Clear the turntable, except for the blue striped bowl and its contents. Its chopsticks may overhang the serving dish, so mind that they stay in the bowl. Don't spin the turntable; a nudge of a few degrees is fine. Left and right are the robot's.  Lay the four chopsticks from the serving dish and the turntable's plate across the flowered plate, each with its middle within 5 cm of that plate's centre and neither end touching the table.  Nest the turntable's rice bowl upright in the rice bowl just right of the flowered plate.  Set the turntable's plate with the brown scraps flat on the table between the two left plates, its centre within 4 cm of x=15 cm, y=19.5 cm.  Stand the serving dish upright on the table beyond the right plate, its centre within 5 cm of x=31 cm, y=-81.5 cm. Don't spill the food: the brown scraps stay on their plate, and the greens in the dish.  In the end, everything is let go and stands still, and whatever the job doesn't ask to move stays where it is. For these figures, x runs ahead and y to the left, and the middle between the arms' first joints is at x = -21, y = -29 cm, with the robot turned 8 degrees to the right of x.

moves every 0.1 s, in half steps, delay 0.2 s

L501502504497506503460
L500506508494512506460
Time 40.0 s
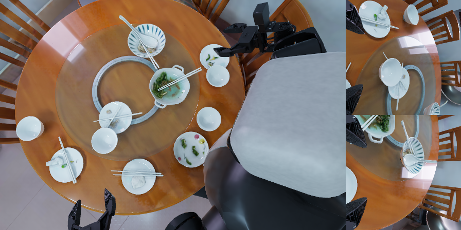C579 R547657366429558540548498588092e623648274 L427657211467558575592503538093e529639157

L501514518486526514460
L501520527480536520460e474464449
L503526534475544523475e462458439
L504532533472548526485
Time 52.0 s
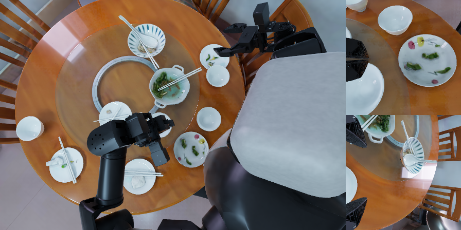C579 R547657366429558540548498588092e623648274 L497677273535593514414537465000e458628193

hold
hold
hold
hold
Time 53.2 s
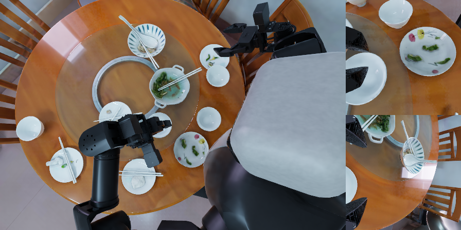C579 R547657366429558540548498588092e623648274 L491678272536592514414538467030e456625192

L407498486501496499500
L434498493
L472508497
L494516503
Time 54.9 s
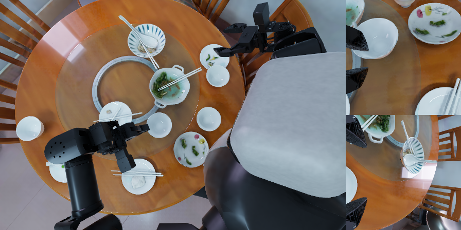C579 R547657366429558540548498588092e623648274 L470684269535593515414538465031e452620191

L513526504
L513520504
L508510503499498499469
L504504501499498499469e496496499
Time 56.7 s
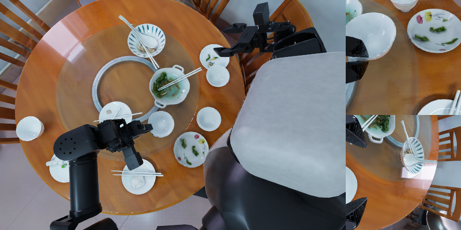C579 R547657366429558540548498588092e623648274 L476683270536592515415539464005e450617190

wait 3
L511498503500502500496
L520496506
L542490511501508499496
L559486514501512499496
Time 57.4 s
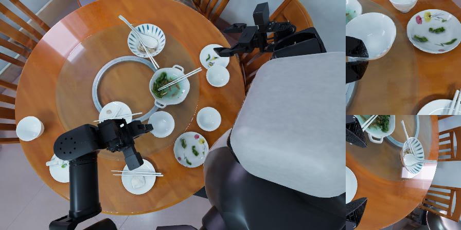C579 R547657366429558540548498588092e623648274 L477683271535592515415538464005e450617190

L582484520501516499496
L596484522500518500496
L605486522500520500496
L606488521501520499496
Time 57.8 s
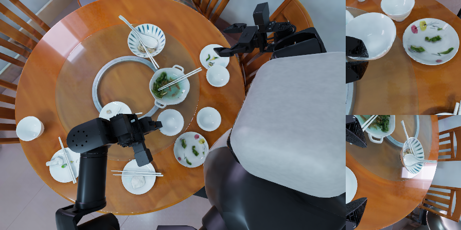C579 R547657366429558540548498588092e623648274 L489680274536592512413538470005e451619195

L603488521501518499496
L603488521501518499496
L603488521501520499496
L605490520501520499496
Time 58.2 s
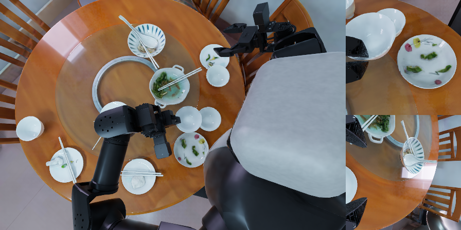C579 R547657366429558540548498588092e623648274 L511678279538592507409538482005e455623206

L589496518501516499496
L574502514501514499496
L550520510500510497496
L535534507500506497496
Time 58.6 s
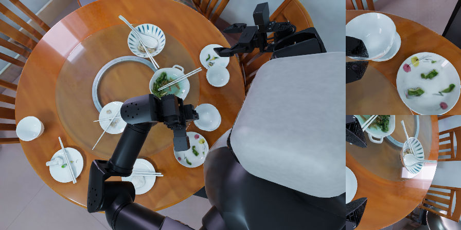C579 R547657366429558540548498588092e623648274 L527677282539592504408539492005e459627216

L520544503499502496496
L511546500500502494496
L503544500499500496496
L503540500499500496496
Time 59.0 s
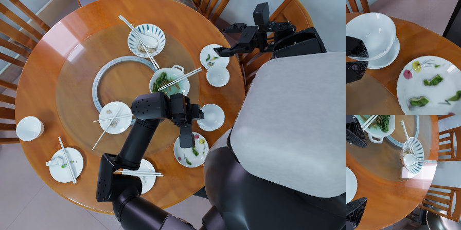C579 R547657366429558540548498588092e623648274 L532685283541591502409541496005e464631219

L504532501
L503526500499498496496
L504512501
L503504500
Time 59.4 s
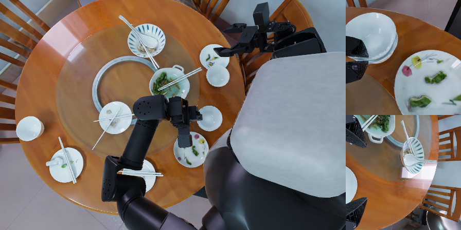C579 R547657366429558540548498588092e623648274 L532691283542591502410542496005e466633218

hold
hold
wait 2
L503500500501502499514
L503500500501502499510
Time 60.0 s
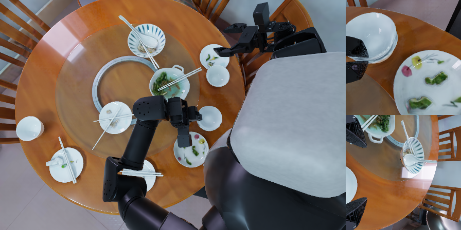C579 R547657366429558540548498588092e623648274 L532692283543590502410543495005e467633218

L500500500500500500508
L497502500
L497502500
L496502499
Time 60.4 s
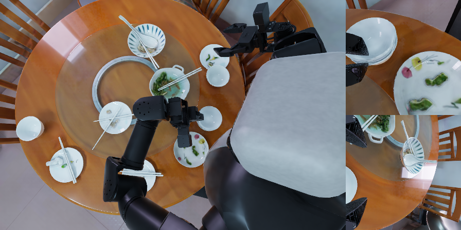C579 R547657366429558540548498588092e623648274 L533692283544590502411544496013e467634218

L496502499
R499502499500498500460 L492490500
R499502499500498500460 L484478499
R497506494500494500460 L473462499500498500500
R496508493500492500463 L465452499500496500500
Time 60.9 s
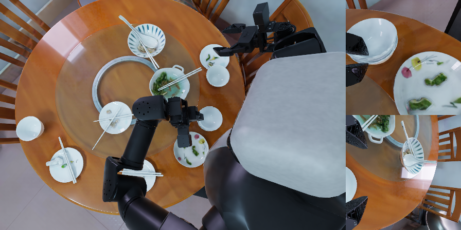C579 R546657366429558540548498588080e623648274 L533691283544590502411544495013e466633218

R496514490499490501478e528488503 L446466497496484496508
R493514487499486501487e534486506 L432482494491472492508
R499520487499484499500 L412500489484458484507
R493520484499480499500 L402506487480450480500
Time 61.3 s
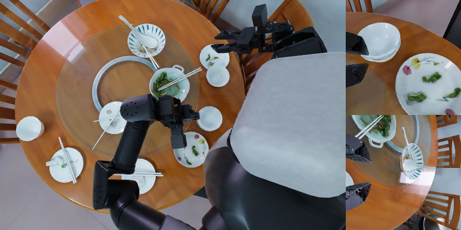C579 R544658364426557535541499591037e626647274 L525683282547588503413547488017e461629214

R489524483499478501500 L391512485480446480500
R487524482499476501500 L391510485480446480500
R487528479497476500500e540480523 L391508485479444479500
R486526480500476500500e542478528 L390506486479444479500e494486441
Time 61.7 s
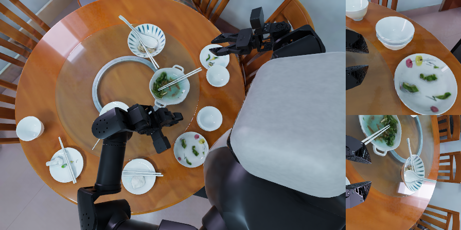C579 R542661361421557523527499596034e630644276 L507683280557581510430555455021e456625200

R487530479500474500500 L391508485479446479500e497488446
R487530476497474500500 L394508485479446479500
R486528477497474500500 L394506485479446479500
R482524479499474501500 L395506483480446480500
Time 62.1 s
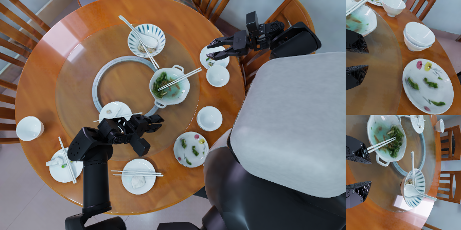C579 R538666356417556508509499600034e636641281 L487684278564573522462555426022e454622189

R482524479499474501500 L395506483480446480500
R482524479497474503500 L397506482479446479500
R482522479497474503500 L397506482479446479500
R483522480499476501500 L395506480479448479500
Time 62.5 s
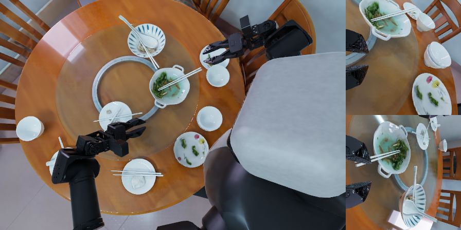C579 R535670352417555492491500600034e637640287 L467684276564567537502547412022e453618181

R483520480500476503500 L395504480479448479500e506496477
R483520480500476503500 L394504482479446479500e506496480
R486520483499480501500 L395500483482446479500
R487516484499482501500 L392500480480448480500
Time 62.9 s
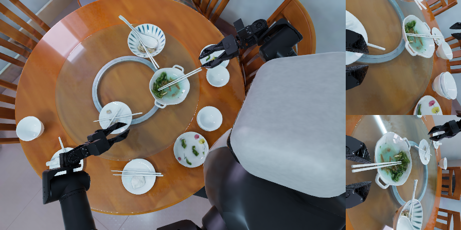C579 R532675348418553478473500596034e636640293 L446685273558564550542529414022e453616177

R486516486500484500500 L397500482480448480500
R486516489500488500500 L402498485482450479500
R487516490500492500500 L424500489486462486500
R487516493 L443504494490472490500
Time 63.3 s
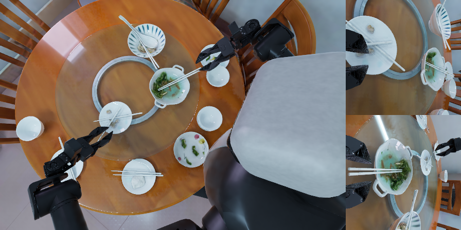C579 R529678344421553468462500592034e634640298 L426685270547563561574509434022e453614174

R490512496 L472510503496484496500
R493508499 L490514510499494499500
R496504499 L503510508
L501504504
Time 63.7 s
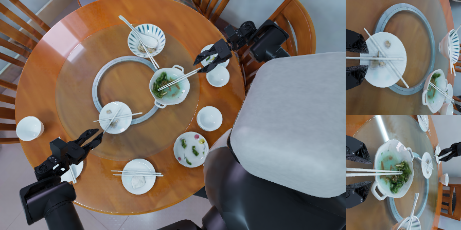C579 R527681343422553466459500591034e633640299 L417687269540564565585500447022e452614175

hold
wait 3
R496506499 L501508504
R490514496 L506516508
R486522492 L510524516
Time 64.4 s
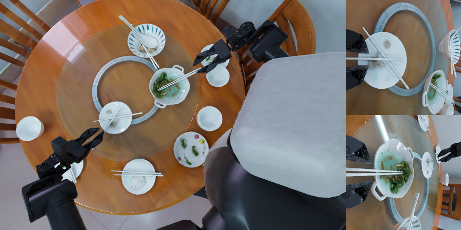C579 R527681343422553466459499591034e632641299 L417688270540565565585500447022e453615176

R482526490 L510530518
R482528490 L511532520
R482528490 L513530518
R483524492 L511526517500502500500
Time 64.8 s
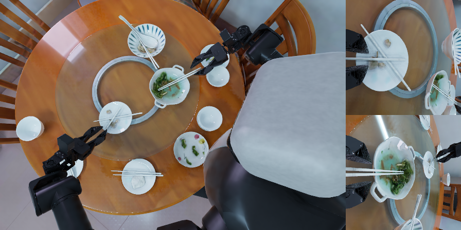C579 R524685342422553466460499591034e630642299 L419693273541565565585500447022e453617179

R484520493 L509522514
R493512496500502500466 L504512510501500499478
R499504499500502500466 L500504503500500500478
R501502499500500500475 L500500500500500500485
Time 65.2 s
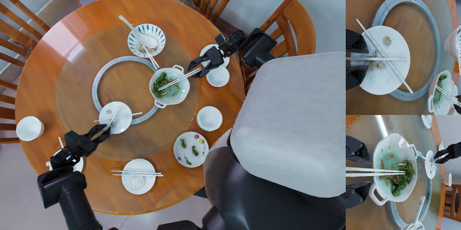C579 R521689340422553466460499592030e628643299 L421698276541564564584500446019e454620183

R503502500499500499491 L500498500
R503502500499500499491
R503500500500500500491
R503490500499500504490 L500488500
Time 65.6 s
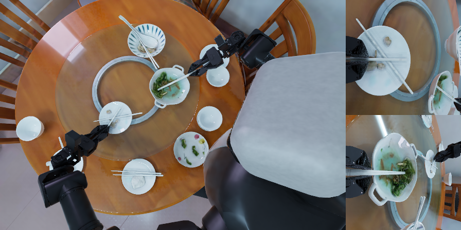C579 R520690340422553466460500592011e628643298 L421698276541564564584500446005e454620183

R503480500496500507490 L500476500499500501496
R507468490494500511490 L510464496496500504496
R510462482494500514490 L520456494496500504496
R514470477494500511490 L525466494
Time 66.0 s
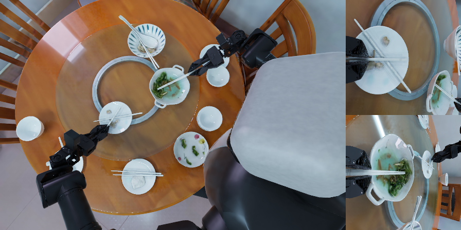C579 R520687340420549465460500592011e628643297 L422696276541565564585499447005e453619181

R514482480494502508490 L524478496497502503496
R510492487 L516490496
R504498496 L504494499
hold
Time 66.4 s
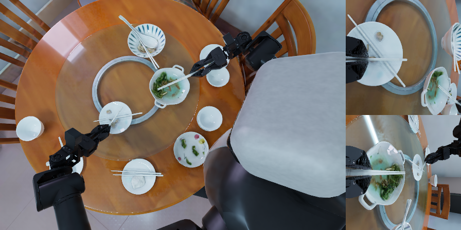C579 R522681336417542464460500592011e630643293 L426690275540567562584500446005e453614174

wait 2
R503498492 L506502497
R504498482499500504490 L513502496500502500496
R508500455497502508490 L534502489499508499496
R514502435496504510490 L549500487496512499496
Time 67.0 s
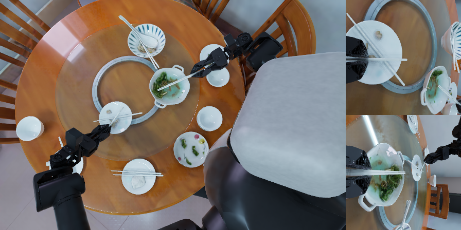C579 R522681334416541464460500592011e631643291 L427690275540568562584500446005e453613173

R520502407494506511490 L574504480494518497496
R521500394493506513490 L588504477493520496496
R524502383492506511490 L599508472493522496496
R524500380494506508490e555448422 L602506469493524496496
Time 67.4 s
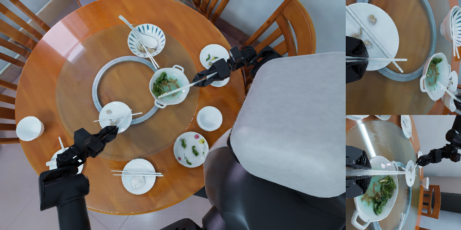C579 R525680318411532466464498593011e637640276 L440690272547569555578497437005e453611169

R524496377494506506490e562434435 L602508466493524496496
R528494373493504504490 L602510466493524496496e511502480
R525496373496504504490 L602510463493524496496e513506482
R525496376496506504490e542430449 L603508467493522496496
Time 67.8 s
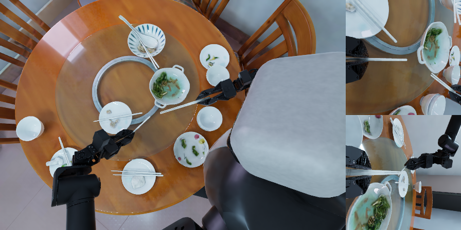C579 R529679296408525470468498595011e645630261 L459692265557570543566491426005e454609166

R524502377496506501490e544430467 L602506466493524496496
R525510370496502499490 L603508464493524496496
R520522376496504499490 L602508466493524496496
R518534380494506497490e511464477 L605506469492524494496
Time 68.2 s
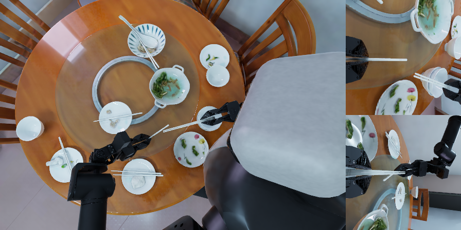C579 R532678275406523474472497596011e651620251 L477693260564570532555487418005e456610164

R515550388497506494490e510480496 L606504476492524494496
R514560390499502493490 L609502484494524494496e518540510
R507560414497502492490 L610498494494524494496e521550518
R501556434499502490490e497512506 L610496503496522493496
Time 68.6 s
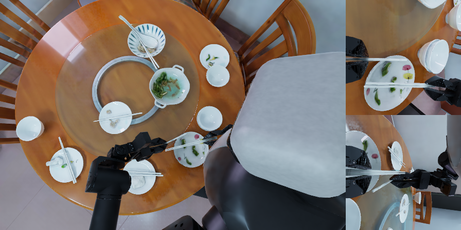C579 R535686254406525478477498597011e653614246 L496695254569570516541480411005e457614165

R496544465501502490490e507516527 L602496508497520494496
R496534476500496492490 L589500510496518496496
R493522490500498494490 L569508510497514497496
R493522496501500496490 L551514508500510497496
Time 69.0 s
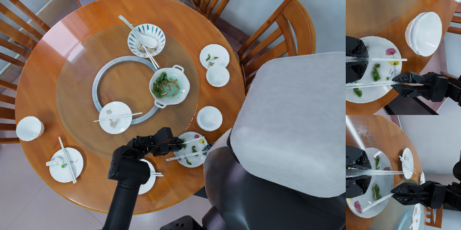C579 R535696243407531480478500598011e652615246 L516695254573568503527475407005e461623170

R496512496e510512533 L528520503
R499506499e516510541 L516524501
R501500493 L507522501
R500500494 L508518500
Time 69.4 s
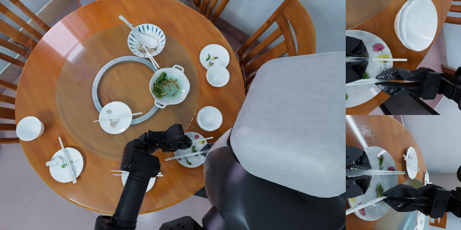C579 R534700243408534480479500598011e652617248 L524698255574568499522474406005e463628175

L504510501
Re506502511 L503504500
Re506502511
hold
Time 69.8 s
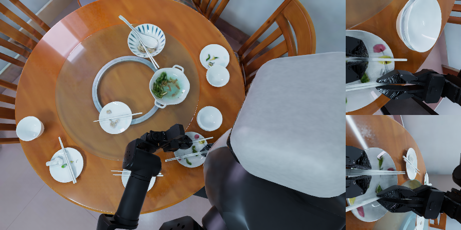C579 R534699242408534480479500598011e653618251 L525701255574567498522474406005e464629176

hold
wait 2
R500500500500500500514 L501500501500500500514
R500500500500500500511 L501500501500500500510
R500500500500500500509 L500500500500500500508
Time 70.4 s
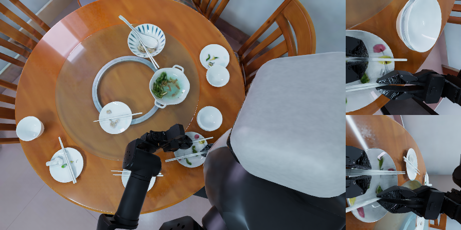C579 R534700242408534480478500598011e653618252 L525701255574567498522474406005e464629176

hold
hold
hold
hold
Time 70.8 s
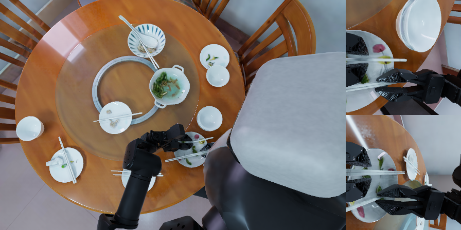C579 R534700242408534480478500598020e653618252 L526701255574567498521474406013e464629176

R513494504 L492492500
R525490506 L480484500
R545484511501498499500 L465470501
R557480517 L453460504
R551466537510494496514 L429462517503500506508
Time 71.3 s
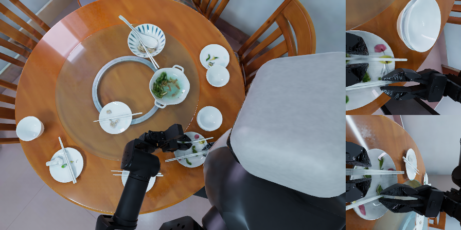C579 R537698243408534479478500598020e655616254 L523699255574567498521474406013e463628175

R541456549518490493514 L411468527504502510508
R521436578533482490511 L390480540504502516507
R513430595542476486500 L378488548507502518500
R490434612549474487500 L374488553509502520500e485496533
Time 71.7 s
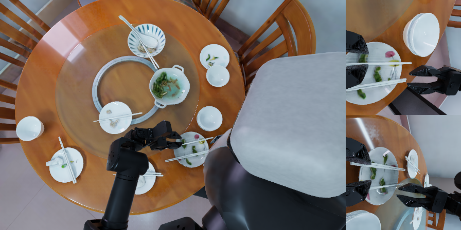C579 R547690253412542477470489595033e663605260 L506692259570571498521476405020e459624177

R482452612551472486500 L376486551509504520500e486496537
R485472572530484493500 L428490535506502511500
R492486528511494500500 L473494516
hold
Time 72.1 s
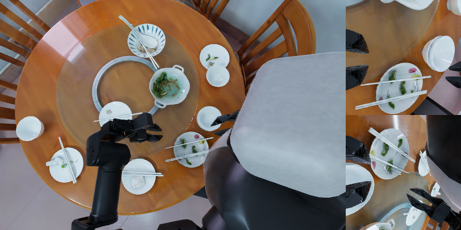C579 R545681271420555477455468583034e667598267 L486691266562579500521483404022e456623182

hold
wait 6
R494498514503500500500 L489498506
R487496530504498499500 L476496510501500504500
R472494571516492496500 L442492521504500510500
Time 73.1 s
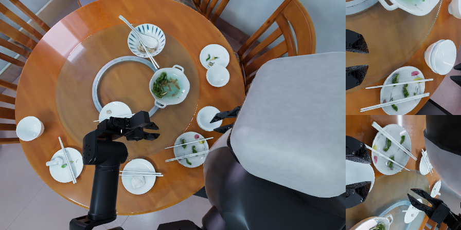C579 R544680273420556478453465581034e667599269 L484690268561579500521484404022e455622183

R458492602525486494500 L415488531506502514500
R446492625540478491500 L390486543507502516500
R444496630549472487500 L381484548509502517500
R445494623555470487500 L376484548507502518500
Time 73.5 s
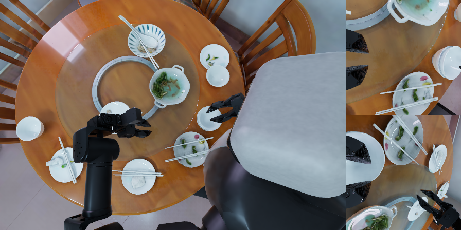C579 R540681288425563479445459572034e665607278 L472689272556583501520488403022e453621188

R449496608555470487500 L376482548507502518500
R461504591554468486500 L384482545507502518500e479466558
R468506578554468486500 L391480541506500517500e479462558
R473510558544474487500 L417486530504500513500
